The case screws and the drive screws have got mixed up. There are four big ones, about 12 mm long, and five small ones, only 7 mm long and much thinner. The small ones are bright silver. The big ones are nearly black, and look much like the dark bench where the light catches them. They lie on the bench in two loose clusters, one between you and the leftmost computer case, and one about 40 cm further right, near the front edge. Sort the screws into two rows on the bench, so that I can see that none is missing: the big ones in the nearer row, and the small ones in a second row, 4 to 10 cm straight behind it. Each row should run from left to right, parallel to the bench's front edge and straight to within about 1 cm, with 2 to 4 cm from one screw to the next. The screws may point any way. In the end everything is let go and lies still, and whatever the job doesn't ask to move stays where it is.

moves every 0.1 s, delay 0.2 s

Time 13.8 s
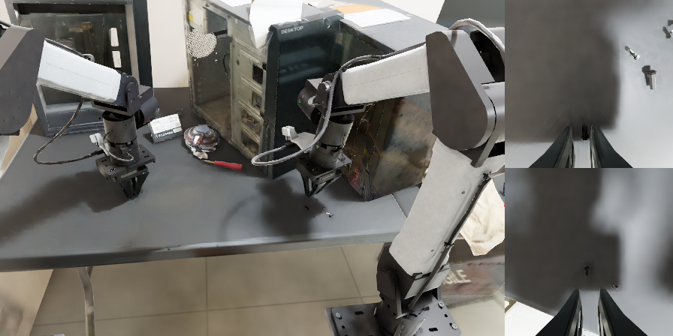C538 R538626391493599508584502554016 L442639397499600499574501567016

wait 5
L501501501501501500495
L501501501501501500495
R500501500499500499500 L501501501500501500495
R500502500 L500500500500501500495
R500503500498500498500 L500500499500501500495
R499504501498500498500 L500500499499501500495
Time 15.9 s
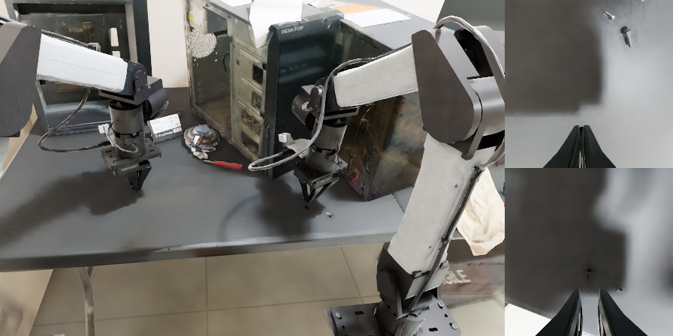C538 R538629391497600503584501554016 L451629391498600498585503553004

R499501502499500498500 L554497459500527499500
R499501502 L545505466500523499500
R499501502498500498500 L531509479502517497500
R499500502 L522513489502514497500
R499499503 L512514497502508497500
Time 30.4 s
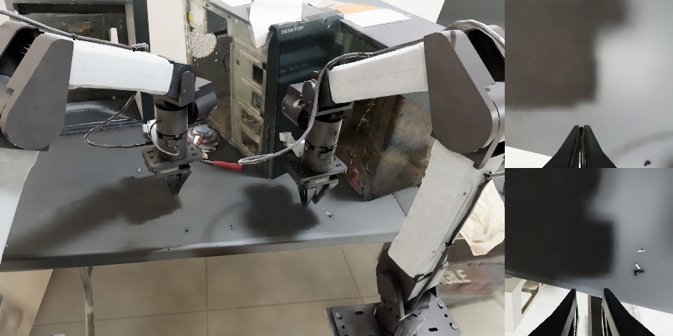C538 R540625383501600497591500542022 L471629383496600496591506540004

R520508509504481502500 L530502484505521495500
R511508509505484502500 L522502493505517495500
R504508509505489502500 L514504499504511495500
R501510507504493501500 L511504503504507496500
R500507506503496501500 L510499503504505496500
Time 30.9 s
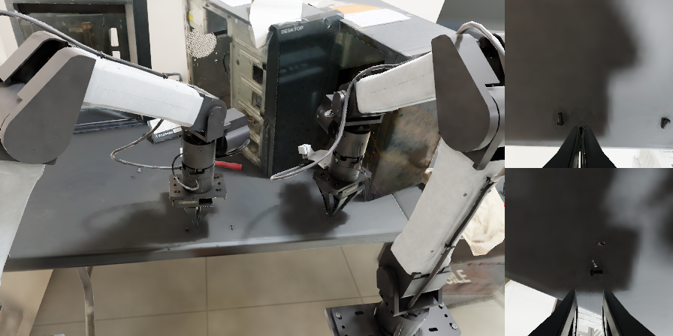C538 R550631383500600498581501558022 L480636374496600497599505516004

R500503506503497500500 L509496502503503497500
R500498505503498500500 L508494501502503497500
R501497504 L507493501502503498500
R501496503 L507493500502503498500
R500496502 L506493499501502498500
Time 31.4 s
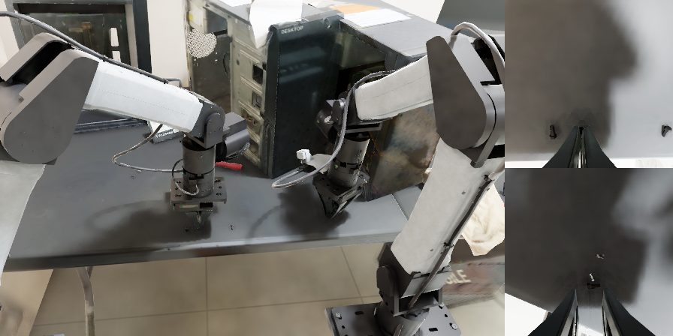C538 R549633384500600499580501560022 L481637375498600499599502514004

R500496502 L506493500
R500496502 L504493500
R500496502 L503493501
R500496502 L503493501
R500497502 L503493501
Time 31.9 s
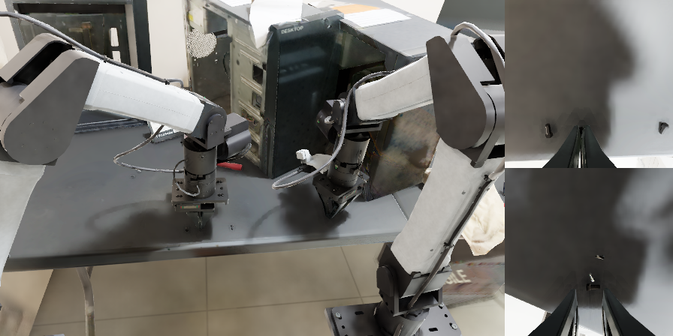C538 R549633384500600499579501561022 L482637374498600499599502513004

R500497502 L503493501
R500497501 L503494501
R500498501 L502495501
L501498500
hold
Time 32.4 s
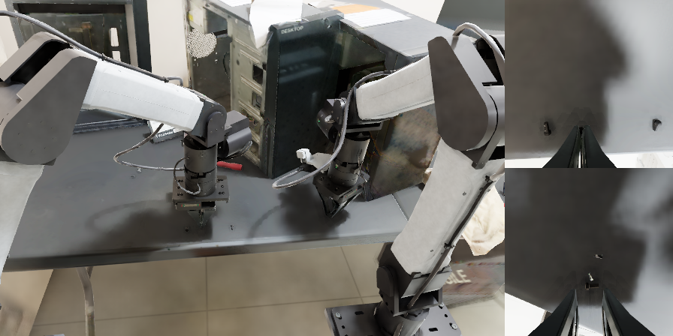C538 R550633384500600500579500561022 L483636375499600500599501513004

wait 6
R502501499
R503501499
R503504499 L499504500
R502506499 L499507500
R501506498 L499507500
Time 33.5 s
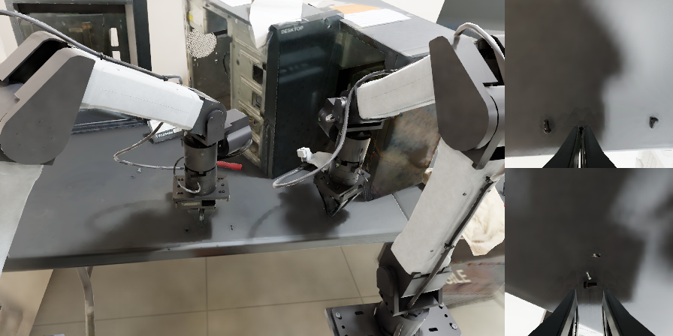C538 R550633385500600501579500561022 L483635375499600500599501513004

R501508498 L499509500
R501510497 L499511500
R501512496 L499513499
R502514495 L498515498
R502514495 L497516498
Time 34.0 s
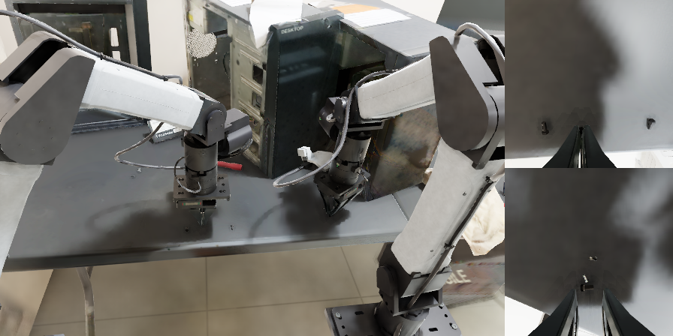C538 R550633386499600502579499561022 L483635375500600501599500513004

R502514495 L496517497
R502513495 L496516497
R502513494497500500500 L496515497
R502512493497500499500 L496514497
R502511493497500499500 L496514497
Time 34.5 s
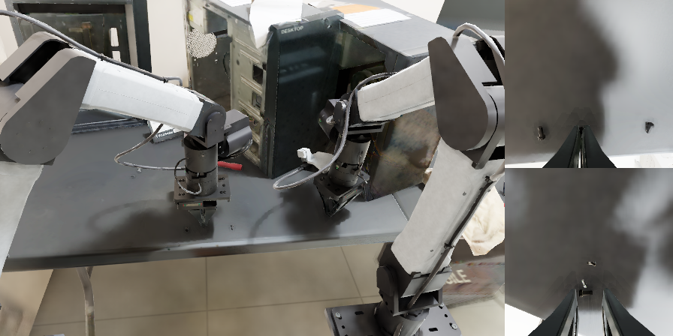C538 R550634386499600503579499561022 L483636376501600502599499513004

R502511492496500499500 L496513497
R502511492496500499500 L497511497
R501509493497500500500 L498507499
R500505496 L499503500
R500504497 L499503500
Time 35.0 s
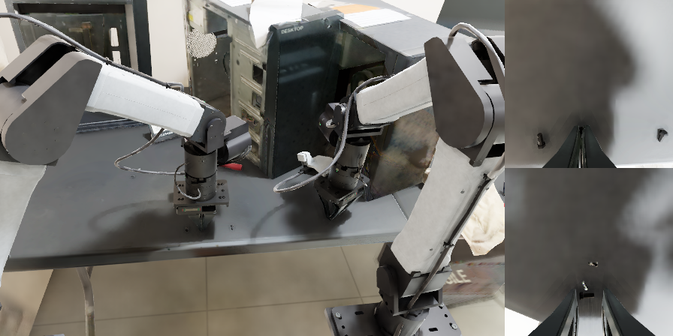C538 R550636385500600501579500561022 L483639375500600500599500513004

R501504497 L499503500
R501503497499500500495 L499503500500500501514
R501502497499500500495 L499502499500500501511
R501502496499500500494 L500502499500500500507
R499501496499500500494 L502502500
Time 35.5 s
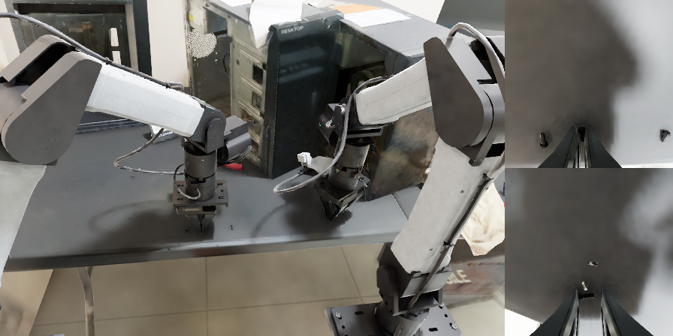C538 R551636385500600502579499561017 L482639375498600500599502513016

R499501496499500501494 L503495501
R498501495498500501495 L504489502
R497494496498500502495 L504479502
R496487497498500502495 L505470503
R496478497498500502495 L497464507500494500500
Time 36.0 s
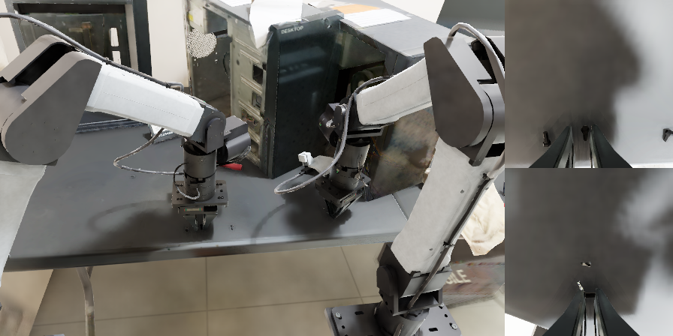C538 R551636386501600503579497561010 L482638375499600500599501513015

R496469499499500502495 L489462510500487500500
R486462502501501502507 L475464520500479501500
R476460501502503502500 L462465530500473501500
R456466494501505501500 L451468542501468500500
R440472488500507501500 L446472547501466500500
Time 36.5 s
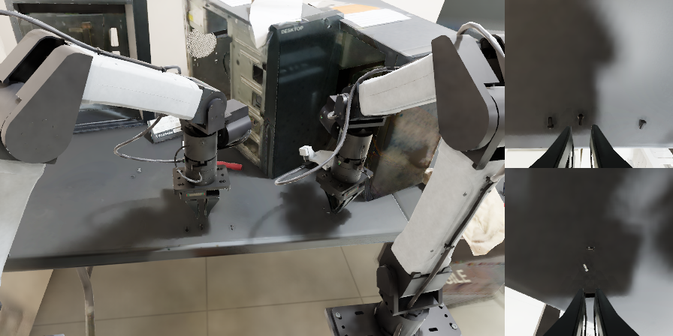C538 R549629385501600500579499561010 L480630380499600499597501526015

R426479485500510501500 L444480547500465501500
R420485485500513501500 L445488546499465501500
R418494485499516501500 L447497542498467502500
R419499486500517501500 L449500538498468502500
R426503488500517501500 L456502534498471501500
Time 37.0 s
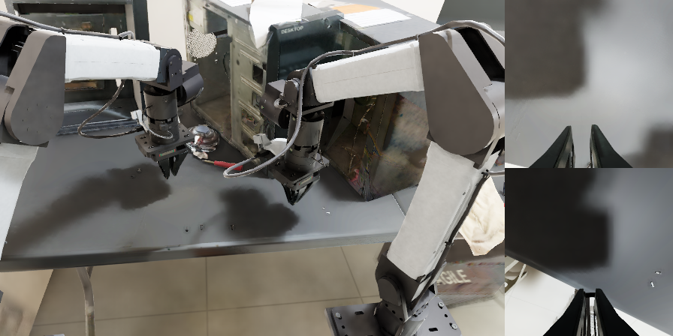C538 R520623380501600501579499561010 L459626403501600501576499565015

R433506490501516501500 L461502530499473501500
R446509493501515502500 L468504523499476501500
R455512496501513502500 L474506516498478501500
R468512499501511502500 L482507509499482501500
R475512502502508503500 L488507505499485501500
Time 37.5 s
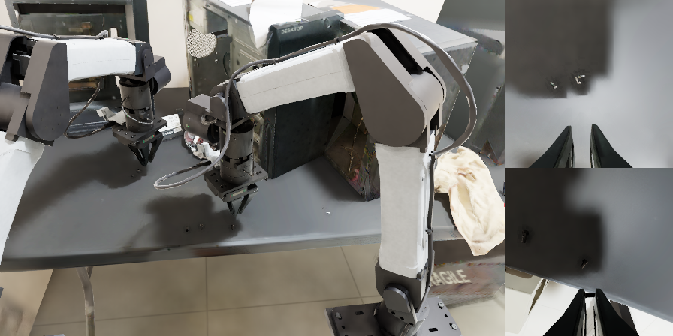C538 R495629375503600499586498552010 L445631416500600501551499586015

R484511504502506503500 L493507503500490501500
R487511504502504503500 L495510502500493501500
R490508503502503503500 L494509500499496501500
R493505501 L494505499499497501500
R495502500 L494501500
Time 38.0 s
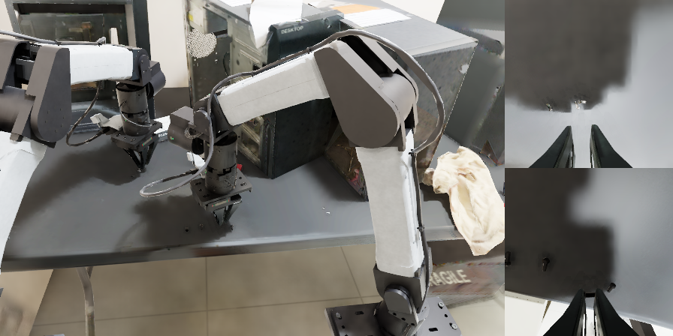C538 R490634375501600500589499546010 L443635418500600500542500591015

R495500500 L494498500
R495500500 L494498499
R496500500 L494498498499497501500
R496499499 L494498498
R497499500 L496498498
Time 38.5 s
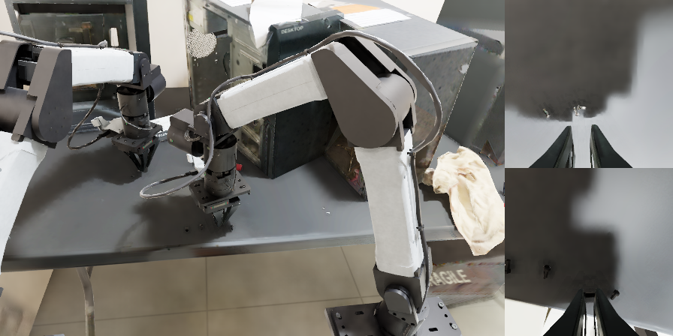C538 R490635375500600500589500545010 L443636418500600501541500591015

R498499500 L497498498
L499498498
R499499501 L499498499
L499498500
R499499501 L500498501
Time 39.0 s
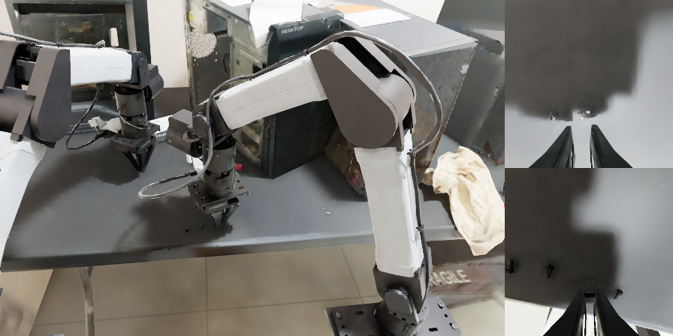C538 R490635375500600500589500545010 L442636418500600499539501592015

R499499501 L500498501
L500498502
R499499501 L500498502
R499499501 L500498502
L501498502
L501498502
L501498502
hold
